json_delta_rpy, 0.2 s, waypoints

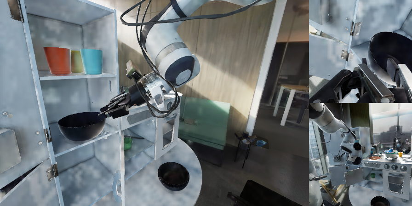R 560 252 482, 50 72 -48, 86 -49 16, 37. Camera 131 413 643, 71 -65 -27, -67 -75 4

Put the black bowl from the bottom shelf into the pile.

{"arm": {"position": {"x": 18.9, "y": 26.3, "z": -21.8}, "rotation": {"roll": -0.5, "pitch": 0.2, "yaw": -0.4}, "grip": 0.43}}
